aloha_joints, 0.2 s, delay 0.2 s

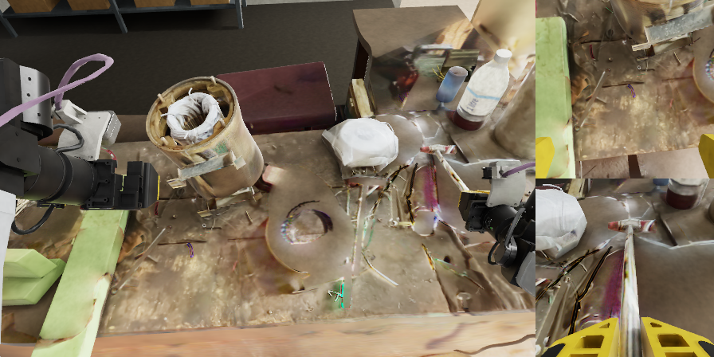R joints -27 86 39 15 -23 -14, 388 -356 126, 87 0 -49, 0 -100 0, 13. L joints 12 76 99 -84 7 10, 273 267 317, 48 -3 -87, -1 -100 3, 94. Camera -3 4 706, 60 8 -80, 4 -100 -6
[0.204, 1.332, 1.719, -1.465, 0.124, 0.176, 1.00, -0.471, 1.507, 0.679, 0.259, -0.410, -0.253, 0.14]

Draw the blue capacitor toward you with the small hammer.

[0.204, 1.332, 1.719, -1.465, 0.124, 0.176, 1.00, -0.386, 1.759, 0.823, 0.426, -0.303, -0.153, 0.00]
